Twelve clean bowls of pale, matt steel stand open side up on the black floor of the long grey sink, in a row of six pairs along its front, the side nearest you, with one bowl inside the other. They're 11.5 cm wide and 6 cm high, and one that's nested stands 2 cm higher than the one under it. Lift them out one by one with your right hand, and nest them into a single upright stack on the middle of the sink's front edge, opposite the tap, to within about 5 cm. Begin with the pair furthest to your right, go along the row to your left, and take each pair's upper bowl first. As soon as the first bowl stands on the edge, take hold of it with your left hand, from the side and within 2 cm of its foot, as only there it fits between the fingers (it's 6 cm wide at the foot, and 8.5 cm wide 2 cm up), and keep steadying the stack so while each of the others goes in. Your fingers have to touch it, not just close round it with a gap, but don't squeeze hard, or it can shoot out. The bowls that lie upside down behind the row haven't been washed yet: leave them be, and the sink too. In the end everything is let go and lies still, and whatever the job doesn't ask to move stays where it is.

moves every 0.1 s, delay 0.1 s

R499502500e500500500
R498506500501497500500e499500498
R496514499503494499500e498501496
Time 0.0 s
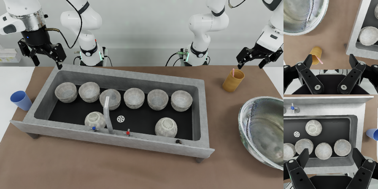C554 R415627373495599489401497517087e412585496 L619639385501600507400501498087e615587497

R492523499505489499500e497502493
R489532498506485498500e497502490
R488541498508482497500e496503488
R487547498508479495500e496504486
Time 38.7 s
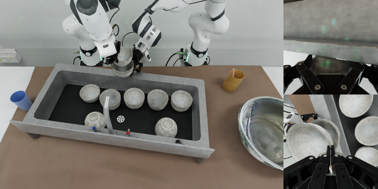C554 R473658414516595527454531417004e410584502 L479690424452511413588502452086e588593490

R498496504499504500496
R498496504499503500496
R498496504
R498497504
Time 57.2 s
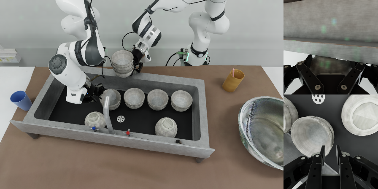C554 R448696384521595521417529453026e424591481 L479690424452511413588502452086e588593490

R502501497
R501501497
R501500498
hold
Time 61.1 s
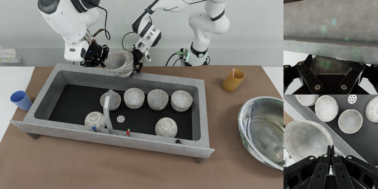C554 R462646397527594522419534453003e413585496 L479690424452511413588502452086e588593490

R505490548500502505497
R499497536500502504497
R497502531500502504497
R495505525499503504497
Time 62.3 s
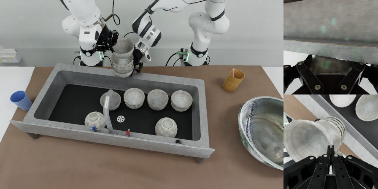C554 R470645419526594524419535453002e402584509 L479690424452511413588502452086e588593490

R493504508497503504497
R492502506497503504497
R491500504497503504497
R490497502498503503497
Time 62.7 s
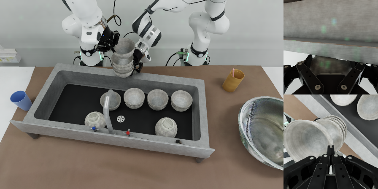C554 R470647421525594524419534452002e401584510 L479690424452511413588502452086e588593490

R490497501498503503497
R490497500498503503497
R492497500498502503497
R495498501
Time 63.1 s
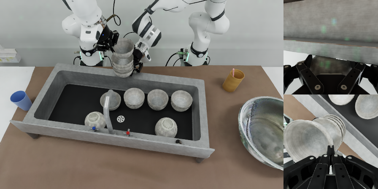C554 R469647421524594523418532453002e400584511 L479690424452511413588502452086e588593490

R498499501
hold
hold
hold
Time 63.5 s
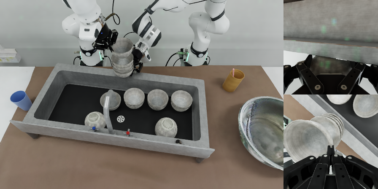C554 R468646421523595521417531454002e399584512 L479690424452511413588502452086e588593490

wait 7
R499512500
R499524502499500502497
R498535503
R498540504
R498532504
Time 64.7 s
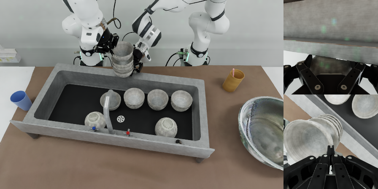C554 R468653421522595521416529454002e399584512 L479690424452511413588502452086e588593490

R497522503
R497510502
R497503501
R497500501
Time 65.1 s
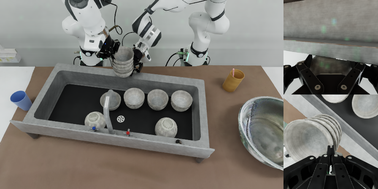C554 R468660422521596521416528454002e399584512 L479690424452511413588502452086e588593490

R497499501
R497499501499499499523
R497498501499499499523
R495492499499499499523
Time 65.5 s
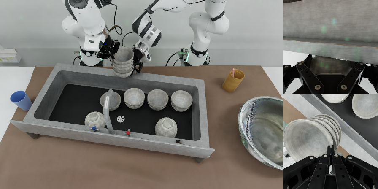C554 R468660422521596521416528454009e399584513 L479690424452511413588502452086e588593490

R493487497499500500510
R488484491500501500500
R484481485
R479489476502503501500
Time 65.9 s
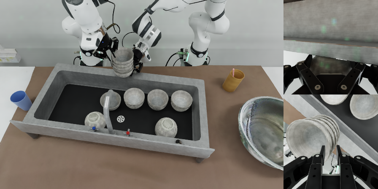C554 R466657421522596519416529454026e398584514 L479690424452511413588502452086e588593490

R476499469502505501500
R477515465503506501500
R480527462503506502500
R485534461503506502500
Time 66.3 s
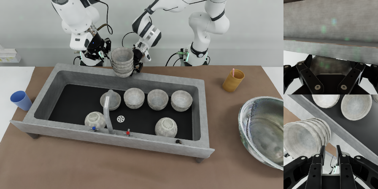C554 R458656415525595517415530458026e398584513 L479690424452511413588502452086e588593490

R489540461503506502500
R492543463503506501500
R493544464503507500500
R495545466503507499500
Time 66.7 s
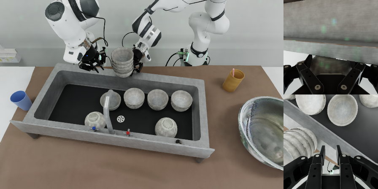C554 R452666405524596516412528463026e402584507 L479690424452511413588502452086e588593490

R495546468503507499500
R495546468503507499500
R495546469503506498500
R495547468503506498500
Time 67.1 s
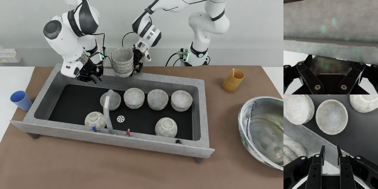C554 R449678398525596515410528468026e408584501 L479690424452511413588502452086e588593490

R495545470503506499500
R498535476503505499500
R500531478502504500500
R503526480502503499500
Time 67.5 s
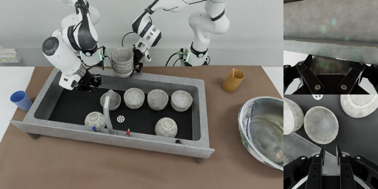C554 R446689392526595515408529473026e413585494 L479690424452511413588502452086e588593490

R503524481501503499500
R503522482501503499500
R503520483501503499500
R504518485
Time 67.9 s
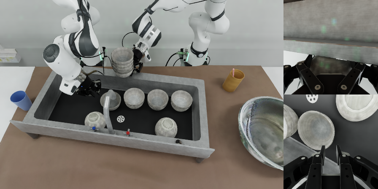C554 R445695390527595514408530475026e416587490 L479690424452511413588502452086e588593490

R505517487
R505516488
R506516489
R506517490
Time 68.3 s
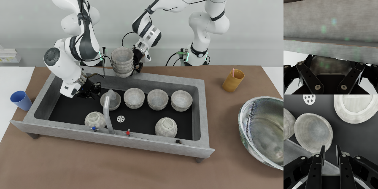C554 R445698389527595514408530475026e417587489 L479690424452511413588502452086e588593490

R506515490
R505513491
R505510491
R505509492
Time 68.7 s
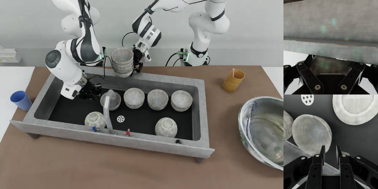C554 R445700388527595514408530475026e418588487 L479690424452511413588502452086e588593490

R506508492
R506508492
R504507492
R502505492
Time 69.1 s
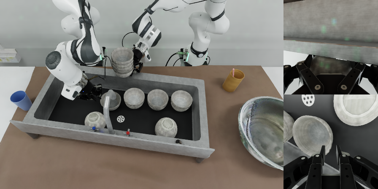C554 R446701388528595514408531476026e419588487 L479690424452511413588502452086e588593490

R501502493
R501499496
R501497499
R501497502
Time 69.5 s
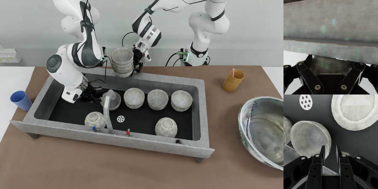C554 R446703386527595514408530477026e421589484 L479690424452511413588502452086e588593490

R501497504
R501498504
R501498504
R501498503
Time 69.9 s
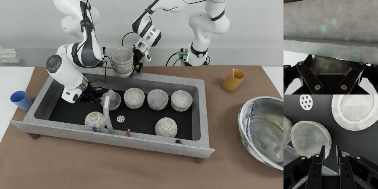C554 R446702386527595515408530477026e421589484 L479690424452511413588502452086e588593490

R501498503
R500498502
R500498502
R500498502
R503509504
R507520506
R507524507
R506527505
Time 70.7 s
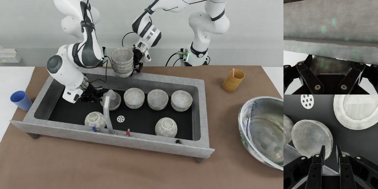C554 R447704387528595515408531477026e422589484 L479690424452511413588502452086e588593490

R503522501
R501517498
R500513496
R500511496
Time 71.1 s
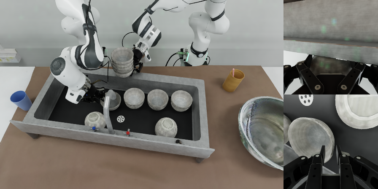C554 R449707389529594516408532477026e422590484 L479690424452511413588502452086e588593490

R500510496
R500509497
R500506498500500501474
R499503499500500501474
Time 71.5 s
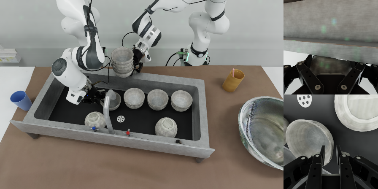C554 R449709388528595515408531477024e423590483 L479690424452511413588502452086e588593490

R499496499500500500476
R499489499500500500492
R499474500
R499459501
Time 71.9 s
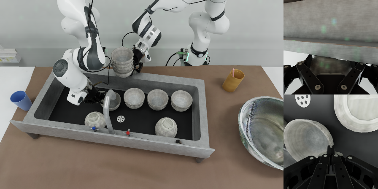C554 R449710388527595515408530476003e423590483 L479690424452511413588502452086e588593490

R500437504
R499419509
R499407513
R497427514
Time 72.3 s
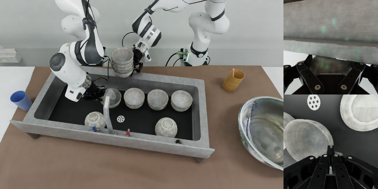C554 R451697386528595515408531475003e421589486 L479690424452511413588502452086e588593490

R497428515
R498430515
R500423515501501503497
R502416516501502503497
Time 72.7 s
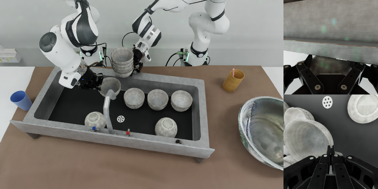C554 R452677388530594515409533475003e414586493 L479690424452511413588502452086e588593490

R503412518501502504497
R504415525501502504497
R506420531500502504497
R508434540500502504497
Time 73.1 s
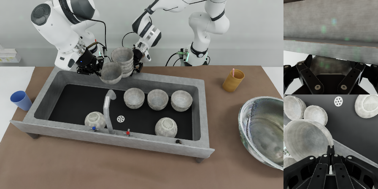C554 R456654392531594515409534475003e411585498 L479690424452511413588502452086e588593490

R509446547500502504497
R508465552500502504497
R506478555500502504497
R504489554500502504497
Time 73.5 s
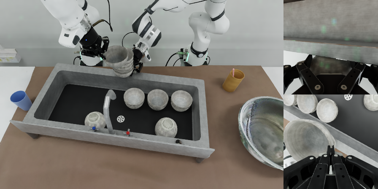C554 R463639403530594515409534475003e406584504 L479690424452511413588502452086e588593490

R497496542500503503497
R494501537500503503497
R492504531499503503497
R493505529499503503497
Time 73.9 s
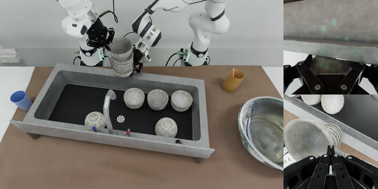C554 R467638414530594517409533475003e401584510 L479690424452511413588502452086e588593490

R494505526498503503497
R493503524498503503497
R491501518497503502497
R490501515497503502497
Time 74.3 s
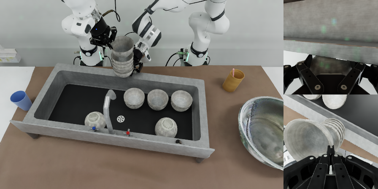C554 R468640419529594518409533475003e399584514 L479690424452511413588502452086e588593490

R490502514497503502497
R490503514498504503497
R490503514498504503497
R490503514498503503497
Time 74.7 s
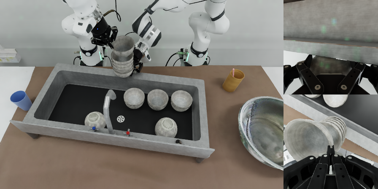C554 R469641422529594518409533475003e397584515 L479690424452511413588502452086e588593490

R489501512497503502497
R489499510497503502497
R488498508497503502497
R488497507497503503497
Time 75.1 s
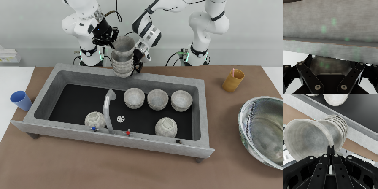C554 R470643423530594518409533475003e397584516 L479690424452511413588502452086e588593490

R488496506498503503497
R488496506498503503497
R490496507498503502497
R493497506
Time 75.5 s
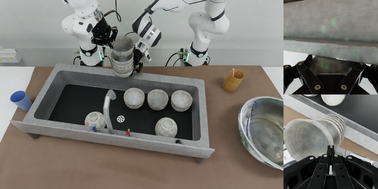C554 R468643423528595516408531476003e395585517 L479690424452511413588502452086e588593490

R496498504
hold
R501501498
R501502497
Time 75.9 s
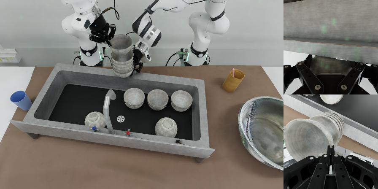C554 R466641426528595515408531477003e393585520 L479690424452511413588502452086e588593490

R501502497
R501501497
R501500496
R501500497
R501500497
R501500497
R501500497
R500512500
R500524502499500500497
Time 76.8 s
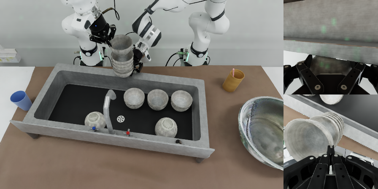C554 R466642425528595515408531477003e392585520 L479690424452511413588502452085e588593490

R499535504
R498541506
R497533507
R496523506
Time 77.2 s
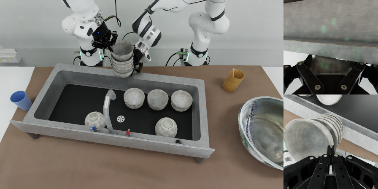C554 R467651425527595514407530479003e393585520 L479690424452511413588502452085e588593490

R495511505
R495504504499498498497
R495501504499498498497
R495500504499498498497
